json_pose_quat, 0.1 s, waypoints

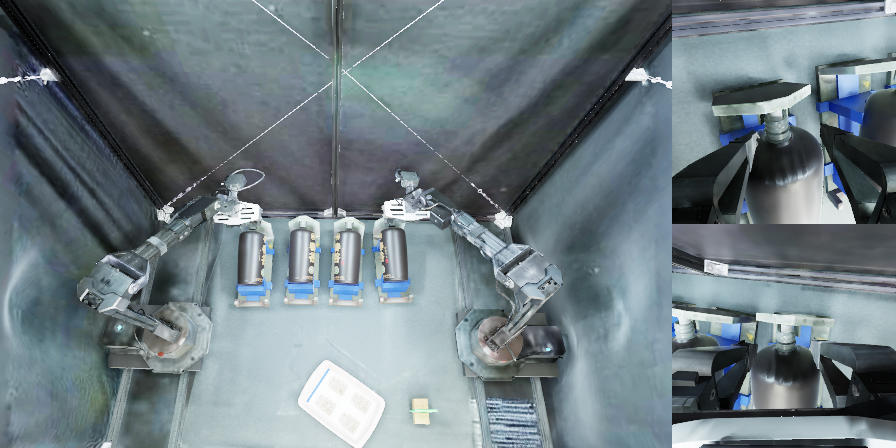R 346 -183 146, 20 27 -94, 13 -96 -24, 49. L 326 258 144, 22 -31 -92, -8 -95 30, 48. Camera -227 -1 1260, 45 0 -89, 2 -100 1
{"right": {"position": [0.346, -0.183, 0.146], "rotation": [0.129, -0.985, -0.051, -0.107], "gripper": 0.049}, "left": {"position": [0.326, 0.258, 0.144], "rotation": [0.157, 0.980, -0.024, 0.115], "gripper": 0.048}}

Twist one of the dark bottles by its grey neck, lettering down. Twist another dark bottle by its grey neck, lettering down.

{"right": {"position": [0.344, -0.185, 0.125], "rotation": [0.124, -0.986, -0.052, -0.097], "gripper": 0.048}, "left": {"position": [0.322, 0.260, 0.125], "rotation": [0.151, 0.982, -0.026, 0.107]}}
